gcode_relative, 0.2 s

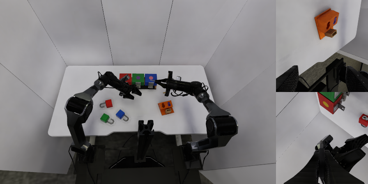R 359 -111 267, 45 82 -36, -75 12 -65, 7. L 310 19 183, -16 -74 -65, -5 -65 75, 65. Camera -140 27 1003, 50 -2 -86, -1 -100 2

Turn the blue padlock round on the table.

T1 G91 G1 X0.0 Y0.0 Z0.0 A0.0 B0.0 C0.0 S0.0
T2 G91 G1 X-15.5 Y14.2 Z-16.3 A7.7 B-8.4 C-14.7 S65.8
